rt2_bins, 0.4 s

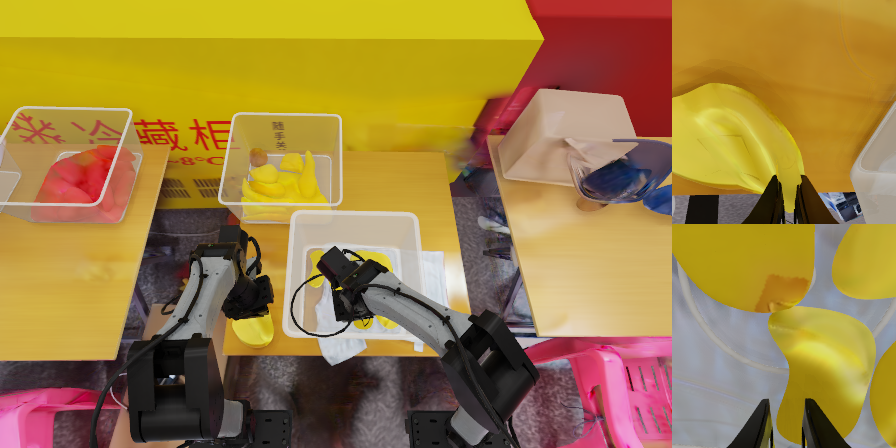R 250 -11 -5, 8 0 -100, 16 -99 2, 17. L 240 199 20, -12 -25 -96, 29 -93 21, 9. Camera 27 50 850, 47 -2 -88, 0 -100 2

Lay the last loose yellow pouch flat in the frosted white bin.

0 127 128 139 128 128 128 207 127 129 166 129 114 125 246
